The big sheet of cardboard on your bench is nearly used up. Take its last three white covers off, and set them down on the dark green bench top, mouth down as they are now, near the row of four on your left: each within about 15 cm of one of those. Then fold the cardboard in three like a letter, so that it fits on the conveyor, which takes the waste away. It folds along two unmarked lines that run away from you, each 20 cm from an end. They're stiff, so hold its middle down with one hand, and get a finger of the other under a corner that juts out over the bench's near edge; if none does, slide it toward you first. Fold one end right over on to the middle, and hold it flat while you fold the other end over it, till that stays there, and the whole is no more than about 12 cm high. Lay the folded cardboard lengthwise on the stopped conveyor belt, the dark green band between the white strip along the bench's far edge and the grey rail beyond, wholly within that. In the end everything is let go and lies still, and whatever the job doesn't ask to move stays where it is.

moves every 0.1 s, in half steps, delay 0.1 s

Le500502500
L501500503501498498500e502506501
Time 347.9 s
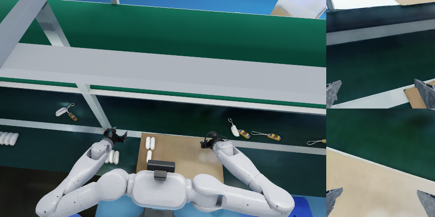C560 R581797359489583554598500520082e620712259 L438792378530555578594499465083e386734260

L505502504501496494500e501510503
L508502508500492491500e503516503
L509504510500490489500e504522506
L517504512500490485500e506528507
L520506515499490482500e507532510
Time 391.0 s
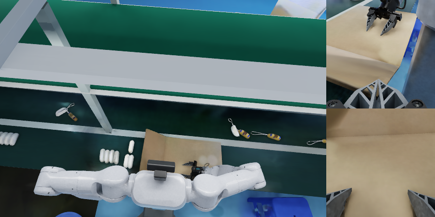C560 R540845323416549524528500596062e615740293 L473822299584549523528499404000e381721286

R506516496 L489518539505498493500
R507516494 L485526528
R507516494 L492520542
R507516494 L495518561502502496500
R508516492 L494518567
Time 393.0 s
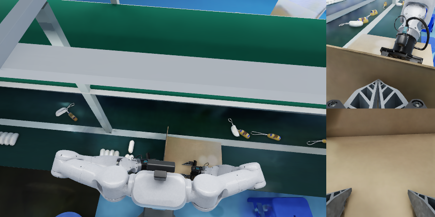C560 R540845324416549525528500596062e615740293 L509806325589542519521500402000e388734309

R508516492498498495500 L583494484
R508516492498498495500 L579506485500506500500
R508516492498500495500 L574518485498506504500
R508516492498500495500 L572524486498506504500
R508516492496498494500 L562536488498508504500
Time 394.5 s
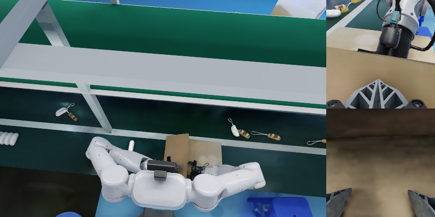C560 R540846324416549524528500596062e615741293 L539824321587549510512500401000e416755333

R508512492 L496522498498502505500
R508512492 L496522498
R508512492 L496518500
R508512492 L496514500
R508512492 L496512500
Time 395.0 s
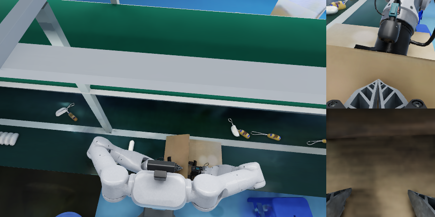C560 R540846324416549524528500596062e615741293 L540826321586550509510500401000e417756333

R508512492 L496510500
R508512492 L494510499
R508512492 L494510499
R508512492 L496508500
R508512492 L496508500
R508512492 L496508500
R508512492 L496508500
R508512492 L496508500
R508512492 L496508500
R508512492 L496508500
R508512492 L496508500
R508512492 L496508500
R508512492 L496508500
R512502492 L490512502
R518490493 L488518503
R522482494 L485522504
R512484503 L488520503
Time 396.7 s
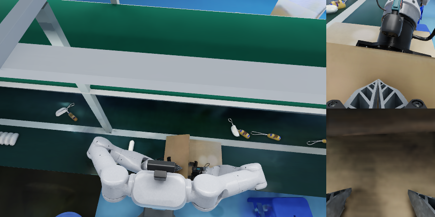C560 R542845322417551523527501596062e616739291 L539827321586550508510499400000e417756333

R514490502500506500490 L487518505
R522494494496510498490 L485520504
R529494493495512498494 L484522506
R529494493494512499500 L484524506
R528494495496512500500 L484524506
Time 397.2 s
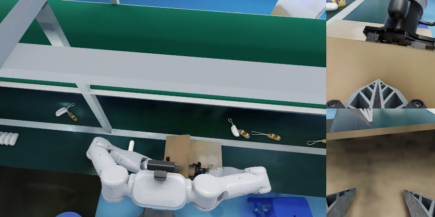C560 R547843321419553526533503594053e618736287 L538829322586550508510499400000e416756333

R524494495496510498500 L484522506
R525494493496510498491 L482524505
R527494494496512500491 L482526505
R529494493496512500495 L482528507
R528494491494512499500 L482528507
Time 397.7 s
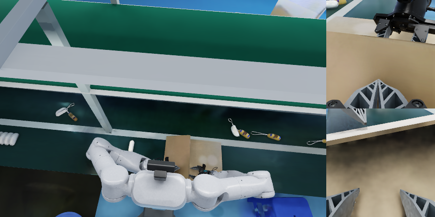C560 R554842319423555533543508590044e620733282 L536833322586550508510499400000e416757332

R528494491494512499500 L482528507
R525496493496510498500 L482528505
R525496493496510498491 L482526505502500505500
R526496490496510500491 L483526504
R527496488496510500495 L485526504
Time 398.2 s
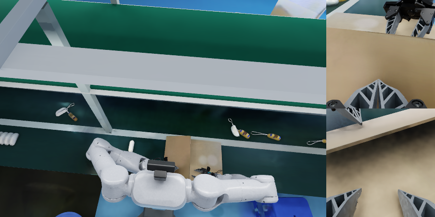C560 R560841316427557537552512584038e621730276 L534836323586550508509500400000e416757332

R528498486496510498500 L485526504500502504500
R528498486496510498500 L486524502
R526496485496510500500 L486524502
R524496486496508500500 L486524502
R524498486496508498490 L488524503
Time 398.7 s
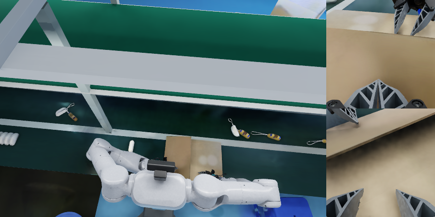C560 R567841312430559541559516579035e621727272 L533839323587550507508500400000e416758331

R526500485496508498490 L488522503
R525500483496510498494 L488520501498502504500
R526500481496508498500 L488520501
R525500483496508498500 L488520501
R527500483496508498500 L488520503
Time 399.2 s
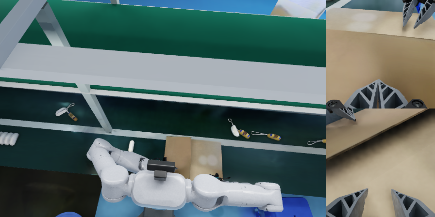C560 R573841308434561544565518574026e621725268 L532841323587549506507499400000e417758331

R525498483496508500500 L488522503
R525498483496508500500 L488522503
R525500483496508498490 L488520501
R525500483496508498490 L488518501
R525500483496508498494 L488518501
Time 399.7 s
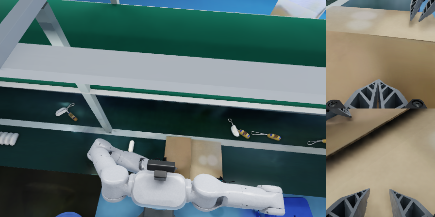C560 R578841304437563546570520568021e621723265 L532842323587549506507499400000e417759331

R526500481496508498500 L488518501
R524500480496508498500 L488520501
R526500481496508498500 L488520501
R525500483496508500500 L488520501
R523500482497506501500 L488518501
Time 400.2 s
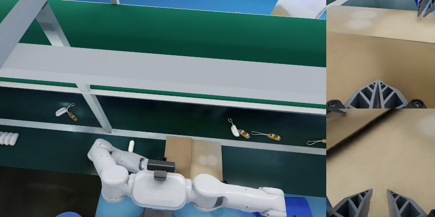C560 R584841299441565548576523561016e620722262 L532843323587549506507499400000e418759331

R523500482498506499492 L488518501
R523500482496508498492 L488518501
R525498483496508498500 L488518501
R526500481496508498500 L488518501
R526500481496508498500 L488518501
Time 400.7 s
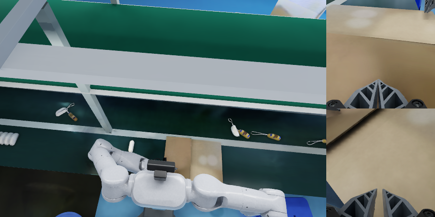C560 R589841294444566550579524556006e620721260 L532843323587549506507499400000e418759331

R524500480496506500500 L488518501
R523500482496508498500 L488518501
R522500484496508498500 L488518501
R523500482496506498494 L488518501
R525502483498504499494 L490518502
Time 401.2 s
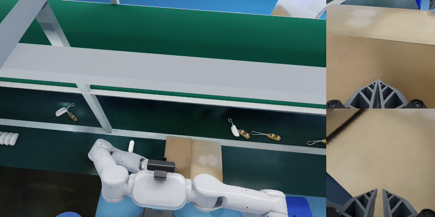C560 R596841289449569552584526548003e620720259 L532844323587549506507499400000e418760331

R527502483 L490518502
R523504482498502499500 L490516502
R522506484496504498500 L490516502
R522504484 L490516502
R522504486497502501500 L490516502
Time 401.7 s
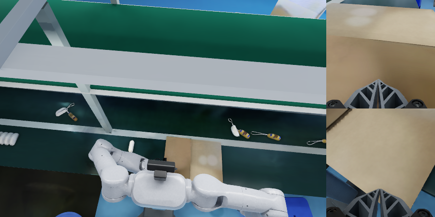C560 R602841285452570552586526544000e620721260 L533845323587549506507499400000e419760331

R522504486 L490516502
R519504487 L491516500
R518506488e501514513 L491516500
R514508489 L491516500
R512506497 L491514500
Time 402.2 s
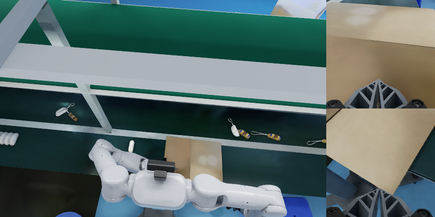C560 R608842281452571552586527542000e621723264 L533845323587549506507499400000e419760331

R511504496 L491514500
R510504493 L493516501
R510504493 L493516501
R507504494 L490516502
R507504494 L490516502
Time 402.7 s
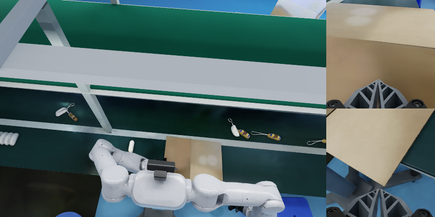C560 R611843279452571552586527543000e621727267 L533845323587549506507499400000e419761331

R506504496 L490516502
R507504494 L490516502
R506502492 L490516502
R506502492 L490516502
R506502492 L491518500
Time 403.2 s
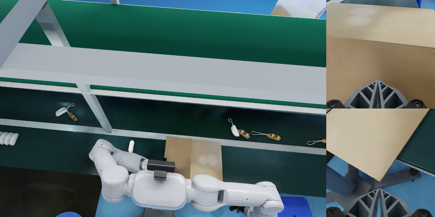C560 R613844278452571552586527543000e621728267 L533845323587549506507499400000e419761331

R505504493 L491518500
R505504493 L490518502
R505502493 L488518501501500507500
R505502493 L488518501501500507500
R505502493 L488518501
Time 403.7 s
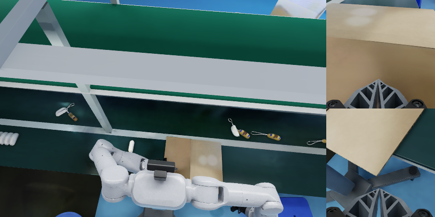C560 R614844277452571552586527543000e620729266 L533845323587549506507499400000e419761331

R505504493500502500500 L488518501
R504502495 L488518501
L488518501
L488518501
L488518501
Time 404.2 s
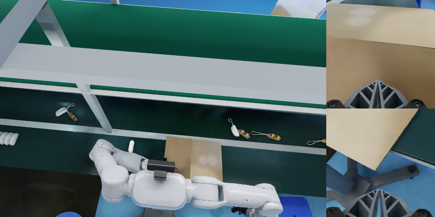C560 R615845276453571552587527542000e620730265 L533845323587549506507499400000e419761331

L488518501
L488518501
L488518501
L488518501
L488518501
L488518501
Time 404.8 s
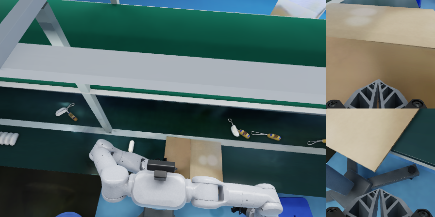C560 R615845276452571552587527542000e620730265 L533845323587549506507499400000e419761331

L488518501
L488518501
L488518501
L488518501
R493510506505494498500 L488518501
R489518510508490497500 L488518501
R489524506508490497500 L488518501
R491522496504492495500 L488518501
R488520501504494495500 L488518501
R485520509506492496500 L488518501
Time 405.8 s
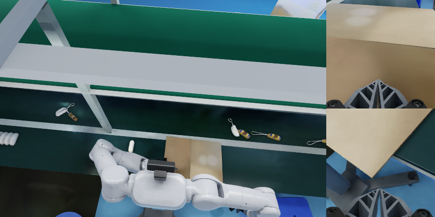C560 R613848280450569553583522551000e619733262 L533845323587549506507499400000e419761331

R485520515508492497500 L488518501
R485520513507492499500 L488518501
R487516510505494498500 L488518501
R488516512505494498500 L488518501
R485516515506494496500 L488518501
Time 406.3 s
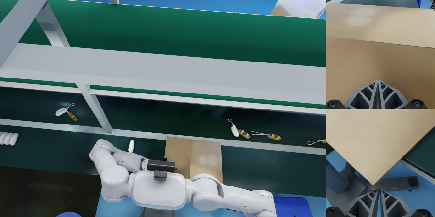C560 R609853283448567552579517558000e618738260 L533845323587549506507499400000e419761331

R484518521508492497500 L488518501
R482516521510492498500 L488518501
R487516519508494497500 L488518501
R493496506 L488518501
R497478503502498501500 L488518501
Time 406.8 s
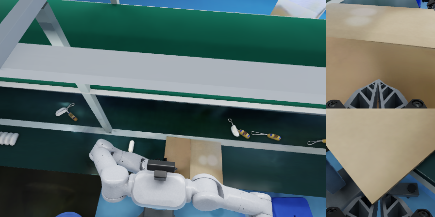C560 R605857286445565553575510565000e616741258 L533845323587549506507500400000e419761331

R498470499 L488518501
R498470499502498501500 L488518501
R496468500504496502500 L488518501
R496468500 L488518501
R496468500501498503500 L488518501
